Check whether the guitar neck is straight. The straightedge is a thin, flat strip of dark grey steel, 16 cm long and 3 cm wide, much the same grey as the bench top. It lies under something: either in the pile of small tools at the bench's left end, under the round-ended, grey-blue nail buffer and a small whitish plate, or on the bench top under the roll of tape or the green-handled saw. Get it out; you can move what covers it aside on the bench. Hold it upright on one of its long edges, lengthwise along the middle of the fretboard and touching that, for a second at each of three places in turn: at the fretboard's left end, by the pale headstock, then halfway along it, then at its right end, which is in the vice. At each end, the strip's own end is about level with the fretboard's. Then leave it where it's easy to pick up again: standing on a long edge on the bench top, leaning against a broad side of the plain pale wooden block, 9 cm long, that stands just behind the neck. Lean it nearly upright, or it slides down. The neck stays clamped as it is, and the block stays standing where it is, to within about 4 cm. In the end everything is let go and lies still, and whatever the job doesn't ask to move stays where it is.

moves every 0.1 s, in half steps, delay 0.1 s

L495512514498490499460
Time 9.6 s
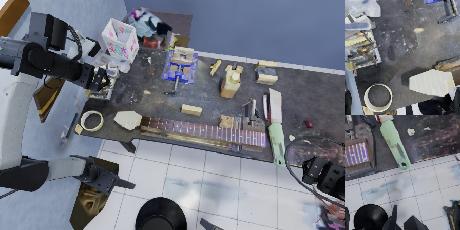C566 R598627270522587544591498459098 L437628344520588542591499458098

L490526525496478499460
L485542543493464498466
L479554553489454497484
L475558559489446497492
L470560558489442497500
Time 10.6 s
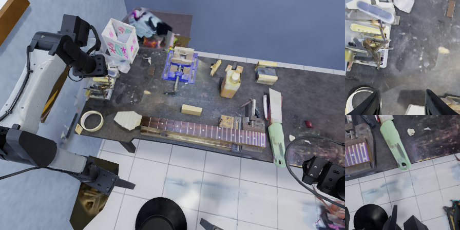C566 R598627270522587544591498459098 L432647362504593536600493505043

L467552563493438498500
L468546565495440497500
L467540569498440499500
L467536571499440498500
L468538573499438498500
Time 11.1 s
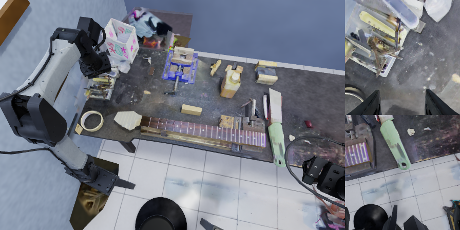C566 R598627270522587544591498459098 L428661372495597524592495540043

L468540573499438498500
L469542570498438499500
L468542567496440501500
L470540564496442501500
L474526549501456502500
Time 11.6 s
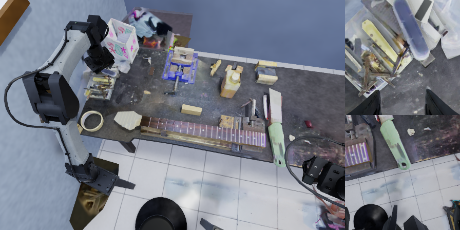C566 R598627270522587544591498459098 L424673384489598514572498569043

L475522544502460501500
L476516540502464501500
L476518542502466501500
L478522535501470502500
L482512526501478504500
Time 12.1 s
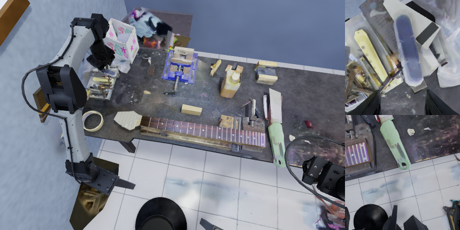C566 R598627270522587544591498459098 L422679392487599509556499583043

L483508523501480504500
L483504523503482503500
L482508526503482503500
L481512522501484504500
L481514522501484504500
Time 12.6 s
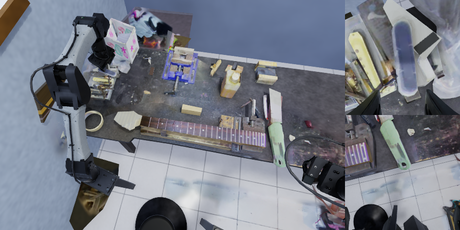C566 R598627270522587544591498459098 L421681395487599507547501588043

L483512521501484504500
L484508517501488504500
L485504514503490503500
L484500511503492503500
L486498510503494503500
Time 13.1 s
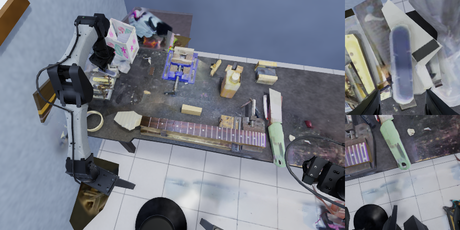C566 R598627270522587544591498459098 L420683396486599505543502590043

L486500510503496503500
L486502510501496504500
L488502508
L493502504
hold
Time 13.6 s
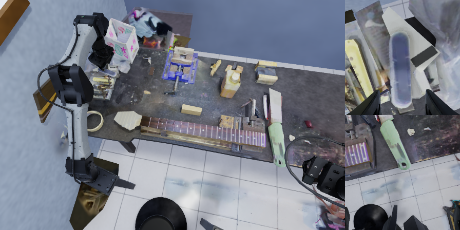C566 R598627270522587544591498459098 L419683397485599505541502591043

hold
hold
hold
L503514497
L505528495
L505526488
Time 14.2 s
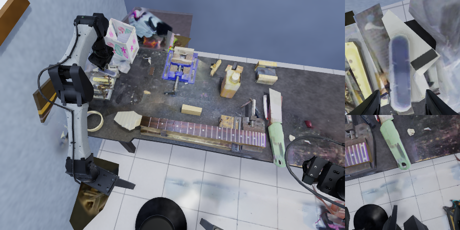C566 R598627270522587544591498459098 L418685398484599505540502592043

L507512486
L508502492
L508500490504500499500
L508488492506500500500
L507474496508500500500
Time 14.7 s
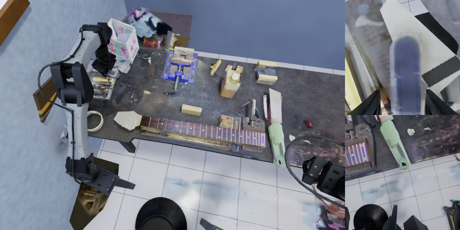C566 R598627270522587544591498459098 L418694396484599501540506592043

L505472495506500500500
L505474495
L505472496
L505478496
L505484496506500498500
L506486498
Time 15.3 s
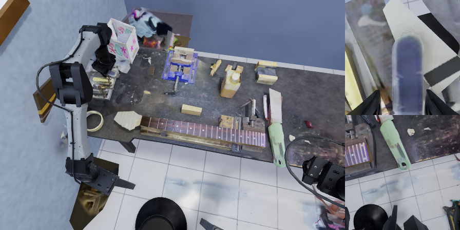C566 R598627270522587544591498459098 L418694396484599502539505592043

L506492498
L506498500
L506498498
L505496496
L507496496
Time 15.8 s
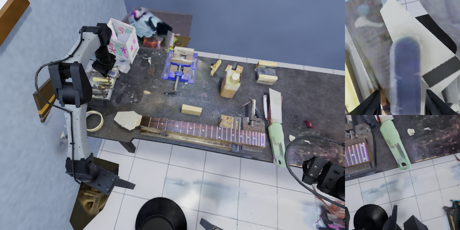C566 R598627270522587544591498459098 L418694396484599504539503592043

L507496496
L505496496
L505496496
L505496496
L505496496
L506496498
L506496500
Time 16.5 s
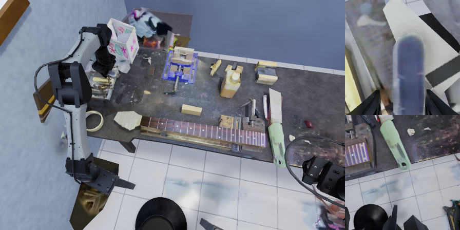C566 R598627270522587544591498459098 L418695396484599503538503592043

L505492503
L505492503
L503492503
L503494503
L502494501
L502496501
hold
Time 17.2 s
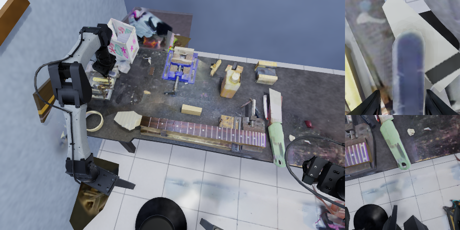C566 R598627270522587544591498459098 L419694396484599504539503592043

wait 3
L501500504
L502496508
L502496508
L502500508
L501510502
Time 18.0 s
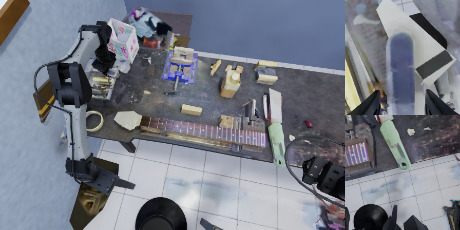C566 R598627270522587544591498459098 L419692397485599506539500592043

L501510502
L501510502
L499510502
L498514501
L499518498
L499520496
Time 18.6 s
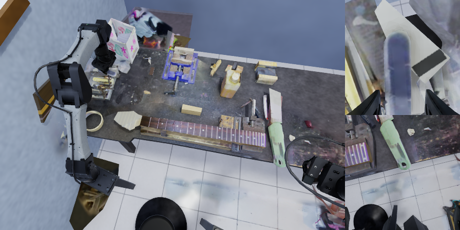C566 R598627270522587544591498459098 L419691398485599507539499592043

L499518496
L499510498
L499504498
hold
hold
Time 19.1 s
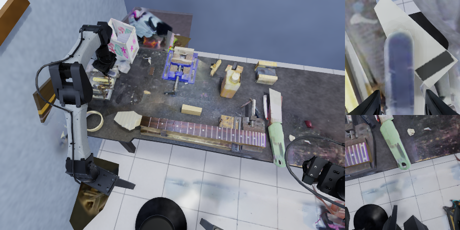C566 R598627270522587544591498459098 L419693397485599505539501592043

hold
L498502501500500500474
L498504501500500500474
L499504498500500500488
L499506496
L499506496
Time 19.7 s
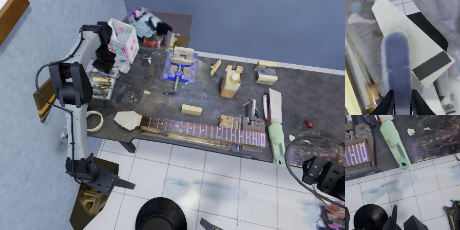C566 R598627270522587544591498459098 L419693397485599505539501592017

L499506496
L499506496
L499506496
L499506496
L499506496
L499506496
L499506496
L499504496
L498504494
L499504496
L499504496
L499504496
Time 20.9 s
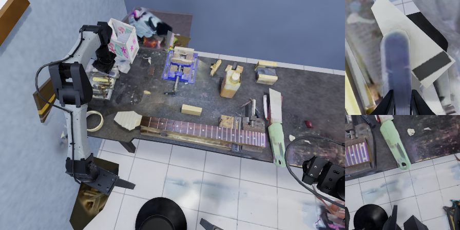C566 R598627270522587544591498459098 L419693397485599505539501592017

L498502494498500501524
L498500494498500501524
L498500492502500499511
L498500492505500496500
L498500492507500496500
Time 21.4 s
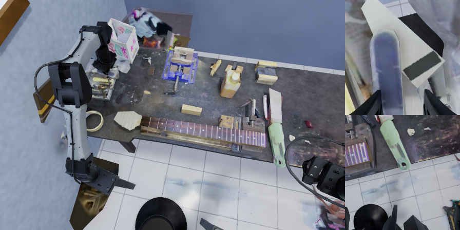C566 R598627270522587544591498459098 L419693398485599508539498592040

L499500490509502494500
L502506491505502495500
L502510491
L502510491
L502510491495502495500
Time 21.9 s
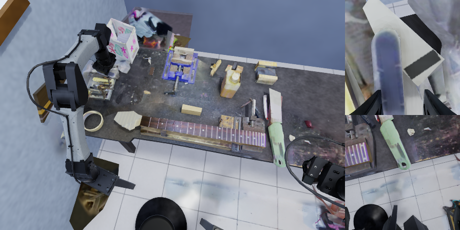C566 R598627270522587544591498459098 L419693398485598515539492592040

L502510493495502495500
L500510494495502497500
L501510496
L501510496
L503510495495502495500
L503510495495502495500
L501510498
L501510498
L501510498
L501510498
L501510498
L501500498
L501490498
L501480498
L503470510
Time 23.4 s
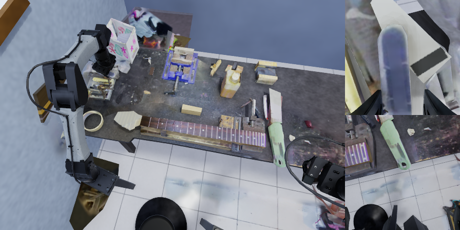C566 R598627270522587544591498459098 L420693395486598510539496592040

L499468519510500497500
L496472522512500499500
L496476516510500497500
L496476516510500497500
L496476516510500497500
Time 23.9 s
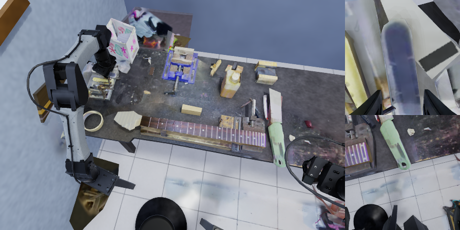C566 R598627270522587544591498459098 L420693394487599508539498592040

L496474516510500499500
L496478516510500499500
L495484514508500500500
L494488510506500500500
L496494507
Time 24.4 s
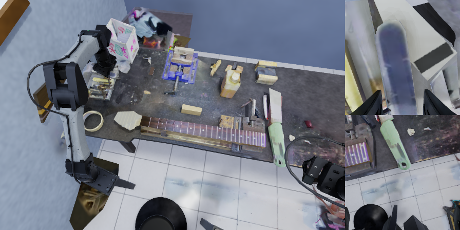C566 R598627270522587544591498459098 L420694395487599510539496592040

L495500505
L495500505
L495498504
L495498504
L495498504
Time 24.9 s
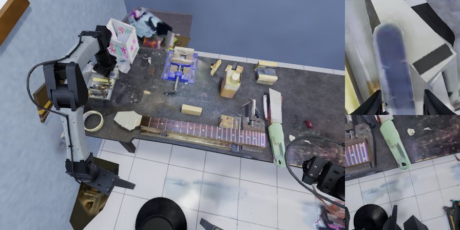C566 R598627270522587544591498459098 L420694395488599511539495592040

L495498504
L495498504
L494498502
L496498501
L496498501
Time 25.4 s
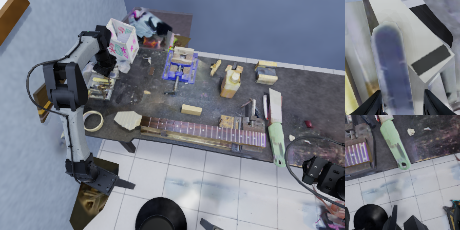C566 R598627270522587544591498459098 L420694396488599512539494592040

L496498499
hold
hold
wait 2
L495498497500492500476
L494500491500484500476
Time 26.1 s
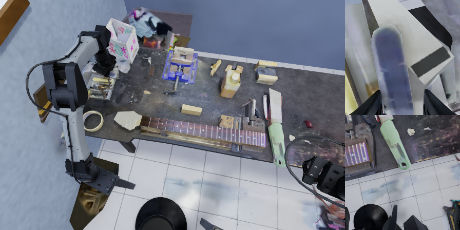C566 R598627270522587544591498459098 L419694396488598512539494592034

L496498495502486499488
L499496496502490499490
L499496498500492500490
L499496498500494500490
L499496498
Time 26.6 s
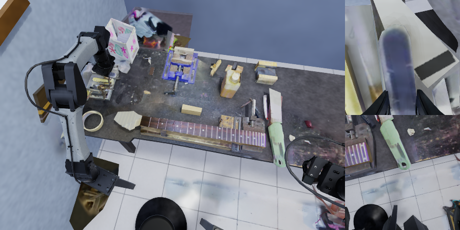C566 R598627270522587544591498459098 L419695395487598512535493593027

L499496498
L499496498
hold
L501496502
L501496502
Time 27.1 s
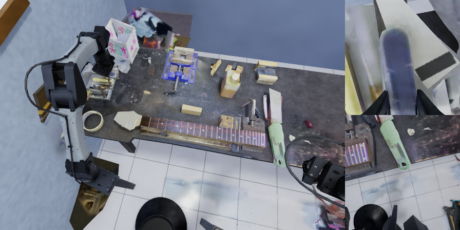C566 R598627270522587544591498459098 L419695395487598512533493594027

L501496502
L501496502
L501496502
L501496502
L501496502
L502476501
L504458499
L527434486
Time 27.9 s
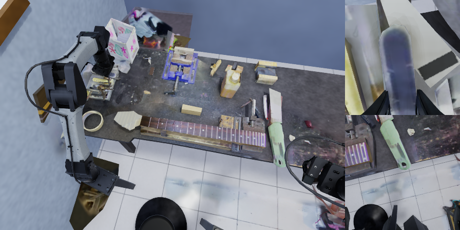C566 R598627270522587544591498459098 L418694394487599510533495594027

L554416477508498500490
L572428468510492499490
L585450462512490499490
L582482451506486498490
L574502443502482499490
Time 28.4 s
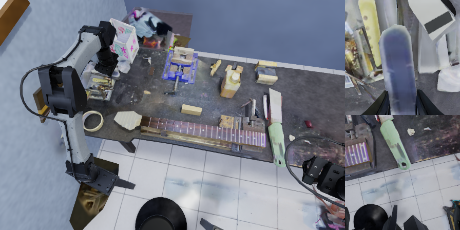C566 R598627270522587544591498459098 L428683386486598510531494595027

L573506447502480499490
L575500448504480499490
L572510453506482498490
L565524456505482496490
L557534460503484497490
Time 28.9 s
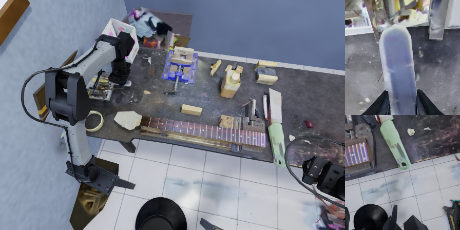C566 R598627270522587544591498459098 L442685375484598508522495597026

L540526471501488498490
L528526482504492499490
L520528490506496498490
L518532489
L516528489
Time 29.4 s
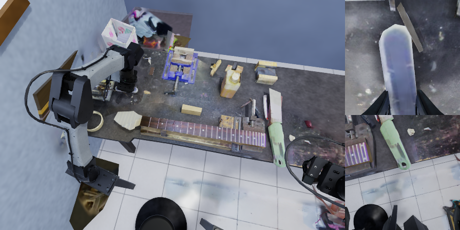C566 R598627270522587544591498459098 L448692370483598508516494599026

L516522491
L514518492
L515518494
L513520494
L511524495
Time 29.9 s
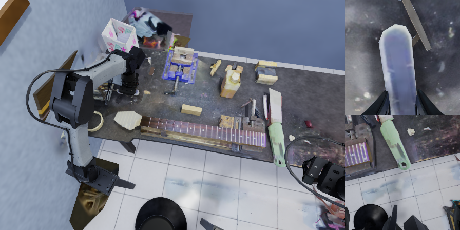C566 R598627270522587544591498459098 L449695370483598509515493599026

L511526493
L511522493
L511518493
L511516493
L511516493
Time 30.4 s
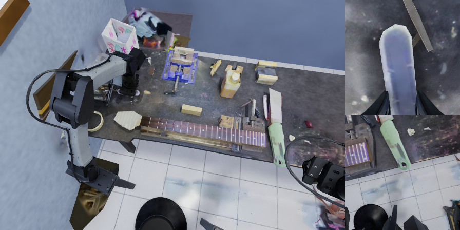C566 R598627270522587544591498459098 L449697370484598510515492599026

L511516493
L509514494
L503512497
L501512498
L499510498
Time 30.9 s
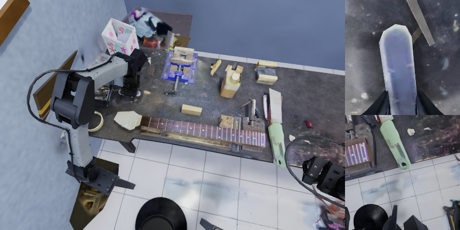C566 R598627270522587544591498459098 L450697369484598511516492598026

L499510496
L499506498
hold
hold
hold
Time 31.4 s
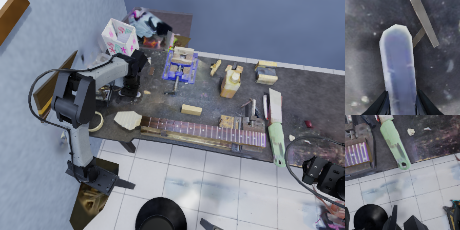C566 R598627270522587544591498459098 L450699369483598509516493598026

hold
L512482499
L520464497
L549464497
L568466504505498496490
L571478501505498496490
L551486503
L538494504503496497490
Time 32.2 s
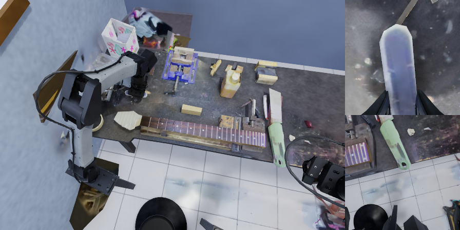C566 R598627270522587544591498459098 L459695367483598509518494598026

L533496506503496497490
L530498504
L530496504
L525494508
L519496509
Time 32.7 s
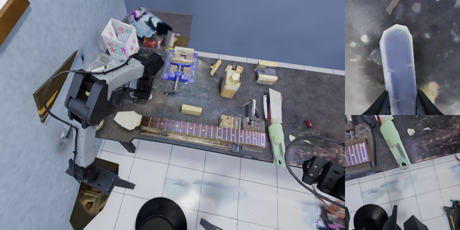C566 R598627270522587544591498459098 L464697366483598508517495598026

L517498508
L515502508
L514504507
L512500507
L512500507
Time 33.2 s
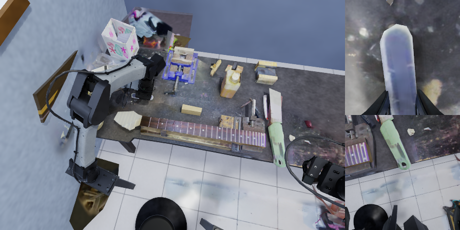C566 R598627270522587544591498459098 L466699365483598508516495599026

L510500508
L510500506
L510500506
L510500506
L510500506
L508500506
L505500503
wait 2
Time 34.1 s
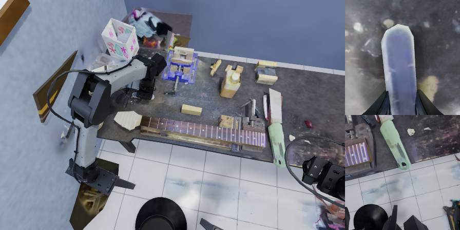C566 R598627270522587544591498459098 L467699366483598509516494598026

L502500499500500500516
L502500499500500500516
L500496500500500500510
L498492501
L498492501
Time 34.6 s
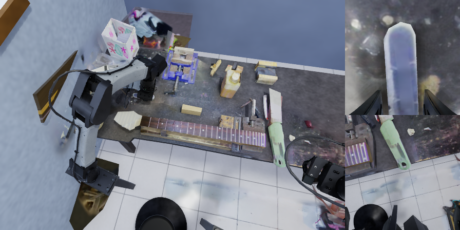C566 R598627270522587544591498459098 L467700366483598509516494598040

L498492501
L499466502
L499438502
L484428509501512496500
L468430513498526492500
L452442513495540489500
L443450518496546486500
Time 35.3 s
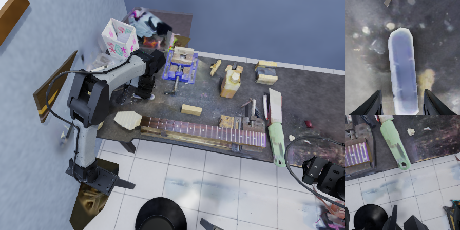C566 R598627270522587544591498459098 L464693366485599506524498597040

L440462514494552487500
L440474502491554490500
L442482501489556491500
L444484501491556490500
L458482497494544493500
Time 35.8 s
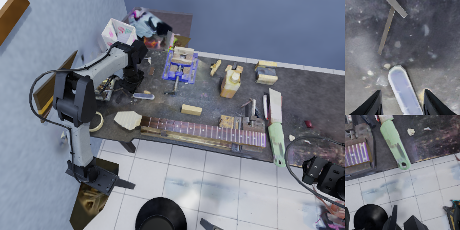C566 R598627270522587544591498459098 L454689370492600503547501588040

L463480493496540493500
L467480492496536493500
L465480495496532493500
L467480494498526494500
L478480494499520496500
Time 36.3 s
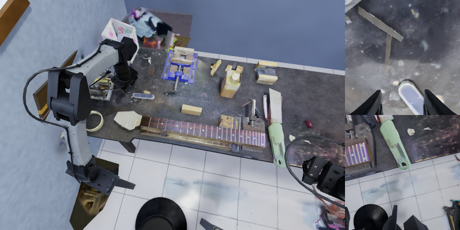C566 R598627270522587544591498459098 L448689371497600500564502577040

L479480493499518496500
L478480494499518496500
L473478499501518496500
L473478499501518496500
L479478499501514496500
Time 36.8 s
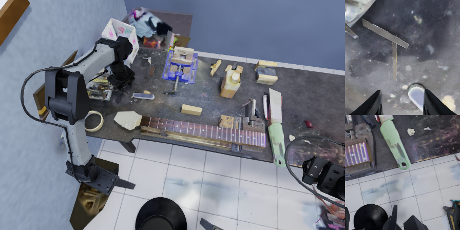C566 R598627270522587544591498459098 L444689371498600497571503570040

L487478499503510497500
L492478502503506497500
L494478502505504496500
L494478502505502496500
L492478502
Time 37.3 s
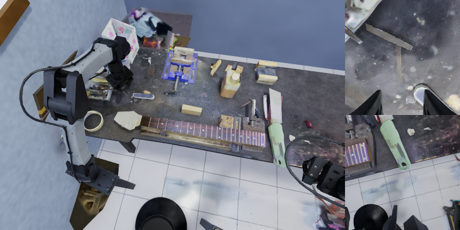C566 R598627270522587544591498459098 L443689370499600496575503567040

L492480502
L496484501
L498492499
hold
L499502496
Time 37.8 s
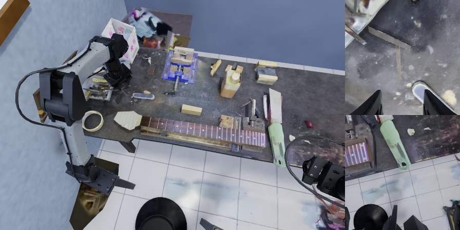C566 R598627270522587544591498459098 L443686371501600499575500566040

L499504496
L499504498
L499504496
L499504496
L499504496
L499504496
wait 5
L494520502500500500482
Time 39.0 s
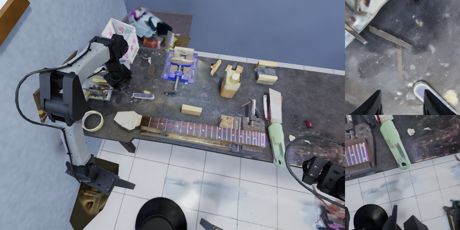C566 R598627270522587544591498459098 L442686371500600498575501566040

L490538503500498500482
L490534503500498500492
L493534504
L495538505
L495542505
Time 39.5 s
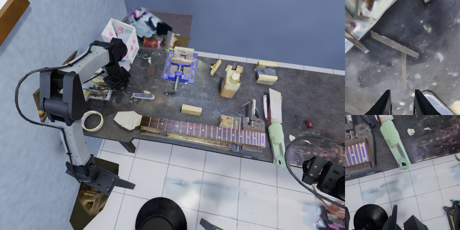C566 R598627270522587544591498459098 L441691370501600499574500567023

L494542502
L496538501494500502500
L498540501494500502500
L499542502494500502500
L499548498492500502500
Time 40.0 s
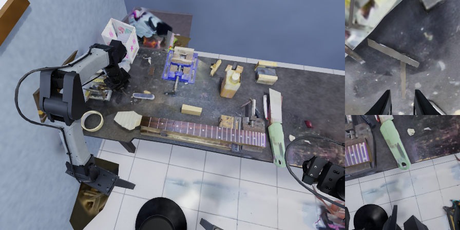C566 R598627270522587544591498459098 L440694371501600501573499568023

L499550496492502502500
L499546498492502502500
L499540498492502502500
L499534498492502502500
L499532498494500502500
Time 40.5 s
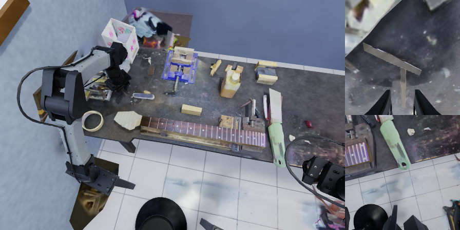C566 R598627270522587544591498459098 L440697371501600500573499568023

L499530498494502502500
L499530498494502502500
L499524496494502502500
L499514498
L500506500
